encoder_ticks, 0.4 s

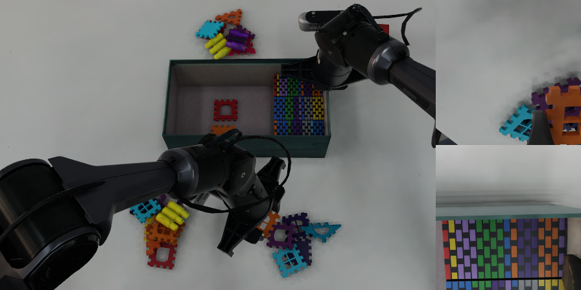R joints 30 130 -101 -13 54 38, 448 -91 77, 24 0 -97, -1 -100 0, 2. L joints -48 109 -57 -18 36 -94, 196 23 67, -8 -22 -97, 87 -50 4, 47. Camera -12 24 856, 40 9 -91, 3 -100 -8
2389,3528,894,1897,2659,2475,2,1497,3286,1396,1845,2459,977,47

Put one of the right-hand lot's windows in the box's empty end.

2389,3528,894,1897,2659,2475,0,1513,3281,1374,1857,2490,1007,35
